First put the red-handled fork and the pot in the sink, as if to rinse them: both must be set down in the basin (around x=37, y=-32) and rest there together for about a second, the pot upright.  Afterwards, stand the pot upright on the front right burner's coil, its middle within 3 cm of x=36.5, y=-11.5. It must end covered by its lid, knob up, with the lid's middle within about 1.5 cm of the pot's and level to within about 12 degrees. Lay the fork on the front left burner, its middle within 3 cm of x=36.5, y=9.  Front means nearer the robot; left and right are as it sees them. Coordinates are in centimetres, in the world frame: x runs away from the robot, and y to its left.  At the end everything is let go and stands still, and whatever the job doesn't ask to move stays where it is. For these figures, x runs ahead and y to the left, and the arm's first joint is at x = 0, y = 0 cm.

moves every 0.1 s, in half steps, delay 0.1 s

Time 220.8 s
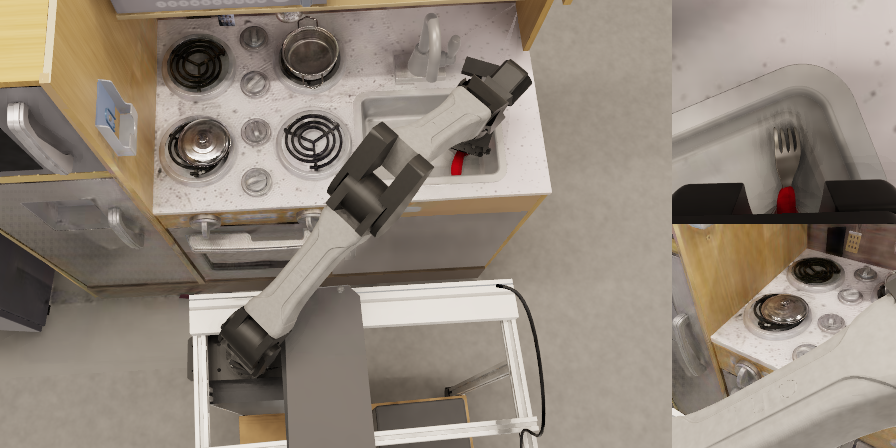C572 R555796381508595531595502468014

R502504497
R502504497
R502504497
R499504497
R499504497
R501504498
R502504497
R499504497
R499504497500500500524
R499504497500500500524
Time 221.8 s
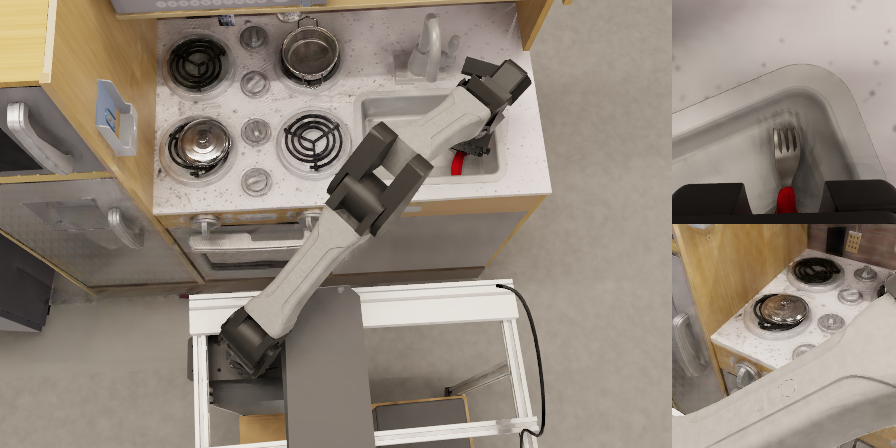C572 R555796381509595531595502468014

R499504497500500500522
R501502496
R503500495
R502500497
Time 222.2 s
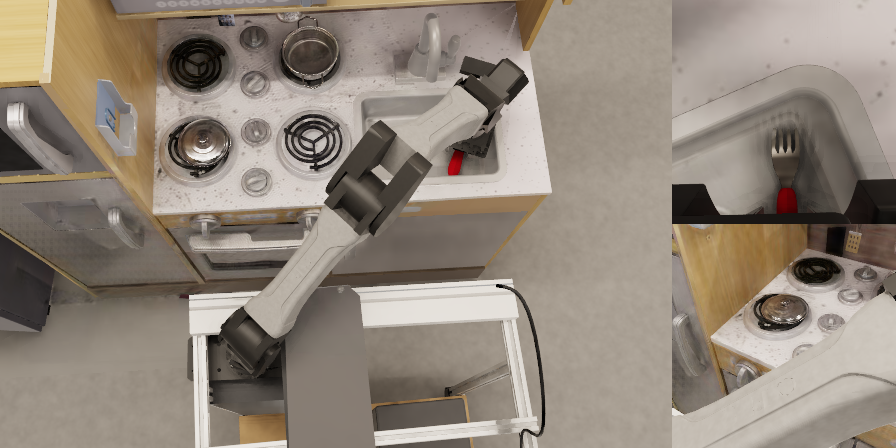C572 R555797382509595530594501467037

R502502497
R508480503504498498500
R514460507506498494500
R515434503506498494500
R516408498506500494500
R503380481505504496500
R488352468506508499500
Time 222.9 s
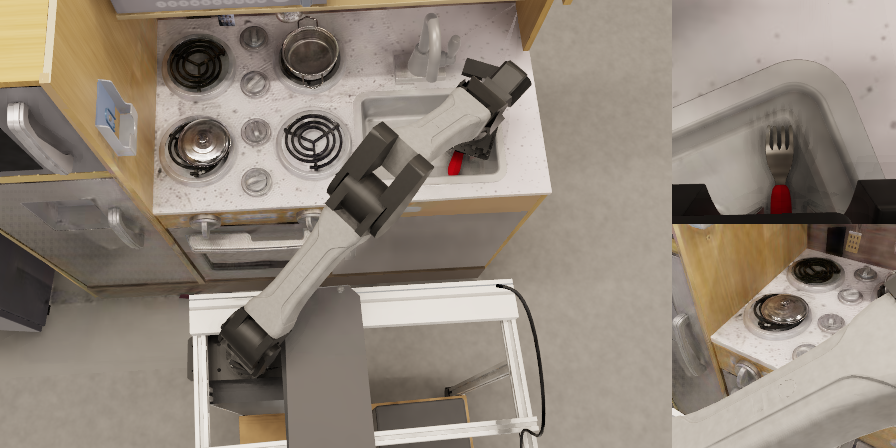C572 R556796380509595530594501467037

R461342450511516495510
R437354432513524494510
R406384428515530496512
R396408443520534492505
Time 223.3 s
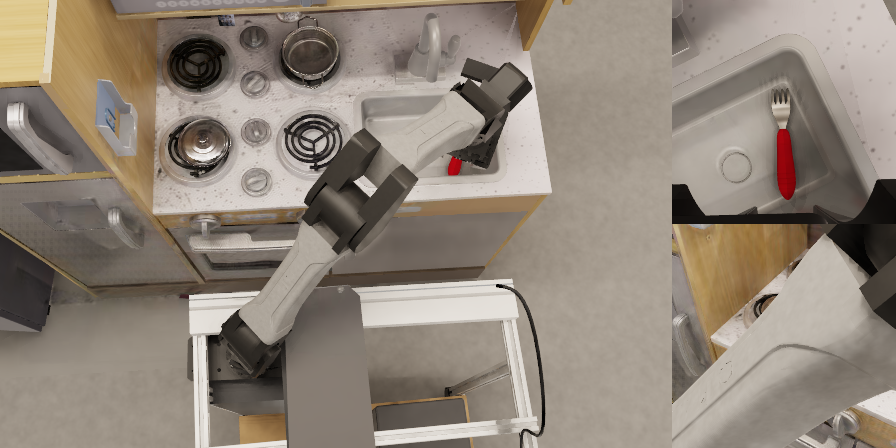C572 R549779370512594531592501460049

R385418478524526489506
R375418511526518486500
R372418562533500483500
R372424588535486483500
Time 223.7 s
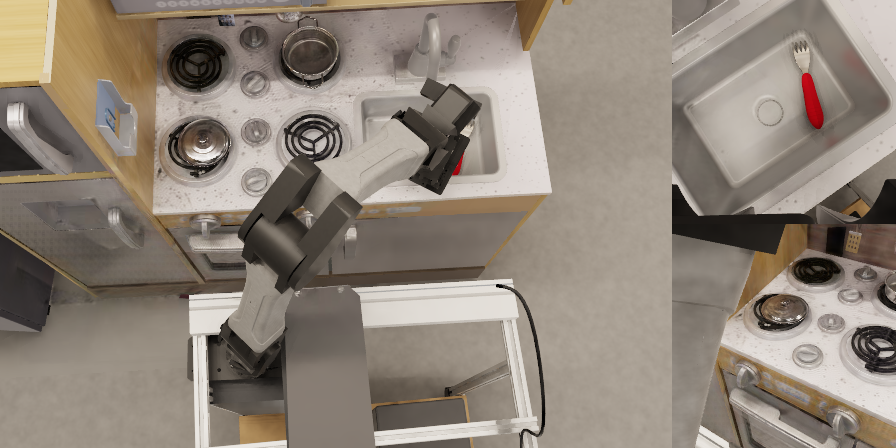C572 R529772361518592534587501451054

R382442612541470482500
R389456623545460482500
R395470629548452486500
R399474637551446488500
